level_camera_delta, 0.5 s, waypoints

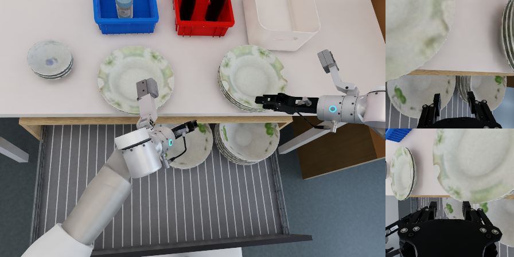R 293 620 296, -65 69 31, 73 68 2, 39. L 101 711 250, 44 76 48, 81 -57 16, 45. Camera 728, 16 93 32, 99 -17 0

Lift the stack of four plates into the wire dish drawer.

R604506600493492475513 L590417636486525505508
